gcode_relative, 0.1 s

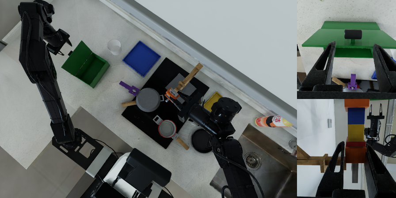R 377 26 324, 16 90 -40, -98 18 2, 24. L 309 566 191, 0 1 -100, 100 4 0, 48. Camera 235 47 900, 14 9 -99, 56 -83 0

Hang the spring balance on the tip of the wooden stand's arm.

T1 G91 G1 X0.0 Y0.0 Z0.0 A0.0 B0.0 C0.0 S0.0
T2 G91 G1 X0.0 Y0.0 Z0.0 A0.0 B0.0 C0.0 S48.3
